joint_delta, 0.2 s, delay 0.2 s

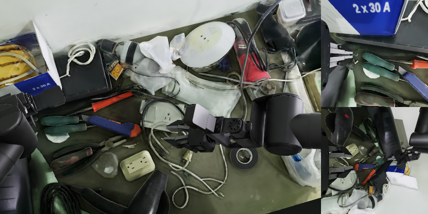R joints -116 -64 133 -133 -89 15 -4, 369 -65 178, 30 71 -64, 88 -46 -9, 25. L joints -85 47 -101 -87 6 50 -64, 533 321 71, 7 11 -99, -98 -16 -9, 5. Camera 180 17 1199, 25 -7 -96, -26 -96 0

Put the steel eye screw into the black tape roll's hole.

R500500500500500500500501 L510543555427568465497495
